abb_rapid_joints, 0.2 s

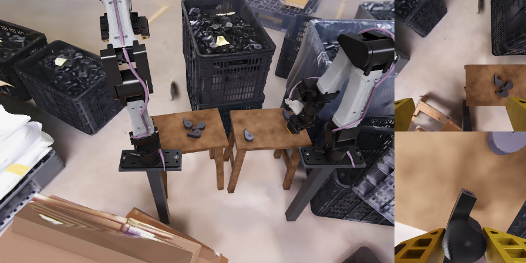R joints 11 100 19 0 -2 -14, 199 -265 452, 16 7 -98, 43 -90 1, 35. L joints 13 78 96 -82 1 4, 277 372 837, 44 9 -89, 16 -99 -1, 88. Camera -521 161 1332, 63 -1 -78, -2 -100 0
T_ROB_R: MoveAbsJ [11.4,99.7,19.2,0.2,-2.0,-13.9], vmax, fine, tool0;
T_ROB_R: g_MoveTo 35.4;
T_ROB_L: MoveAbsJ [13.1,77.7,96.5,-82.0,0.8,3.6], vmax, fine, tool0;
T_ROB_L: g_MoveTo 88.3;

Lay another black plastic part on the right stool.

T_ROB_R: MoveAbsJ [10.9,104.4,18.3,6.0,-0.9,-14.1], vmax, fine, tool0;
T_ROB_R: g_MoveTo 29.9;
T_ROB_L: g_MoveTo 88.7;
